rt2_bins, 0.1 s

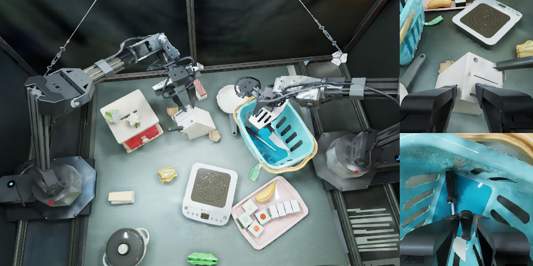R 135 -215 91, 3 -2 -100, 64 -77 4, 15. L 197 35 137, -66 -30 -69, -40 92 -2, 22. Camera -202 22 878, 38 -2 -93, -9 -100 -2

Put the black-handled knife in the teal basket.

0 127 127 120 127 130 128 255 128 128 128 128 128 128 173
